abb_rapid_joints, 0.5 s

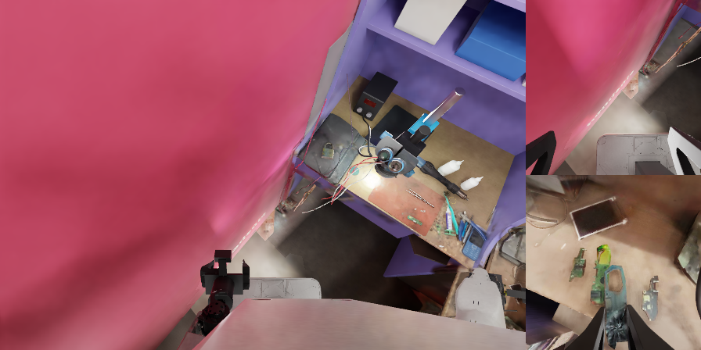R joints 16 -6 -42 66 -54 0 -41, 134 -716 38, -12 -69 -71, -98 21 -4, 17. L joints -49 9 -12 -113 9 22 -16, 214 162 161, 65 0 -76, 0 -100 0, 89. Torso joints -30. Base. Camera 162 60 992, 38 0 -92, 1 -100 0
T_ROB_R: MoveAbsJ [15.6,-6.0,-42.1,65.9,-53.7,0.4,-41.2], vmax, fine, tool0;
T_ROB_R: g_MoveTo 16.9;
T_ROB_L: MoveAbsJ [-49.4,8.9,-12.3,-113.4,9.0,21.5,-15.6], vmax, fine, tool0;
T_ROB_L: g_MoveTo 89.0;
Set_torso [-30.0];
Set_base [0.0,0.0,0.0];

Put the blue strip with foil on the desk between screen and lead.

T_ROB_R: MoveAbsJ [13.1,-5.9,-44.6,63.7,-52.8,1.4,-42.7], vmax, fine, tool0;
T_ROB_R: g_MoveTo 13.5;
